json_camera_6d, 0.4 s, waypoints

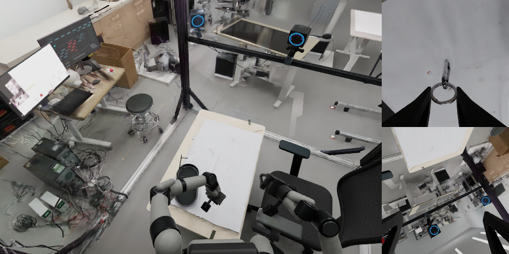R 336 227 840, -12 -20 97, -87 -46 -20, 89. L 147 437 1199, 8 60 79, -75 -49 45, 28. Camera 1293, -2 -65 -76
{"right": {"position": [0.336, 0.227, 0.840], "rotation": [-0.487, 0.865, 0.124, -0.866, -0.459, -0.199], "gripper": 0.089}, "left": {"position": [0.147, 0.437, 1.199], "rotation": [-0.656, 0.630, -0.415, -0.751, -0.487, 0.446], "gripper": 0.028}}

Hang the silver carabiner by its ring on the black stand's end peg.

{"right": {"position": [0.336, 0.227, 0.840], "rotation": [-0.487, 0.865, 0.124, -0.866, -0.459, -0.199], "gripper": 0.089}, "left": {"position": [0.116, 0.399, 1.171], "rotation": [-0.208, 0.800, -0.563, -0.977, -0.145, 0.155], "gripper": 0.023}}
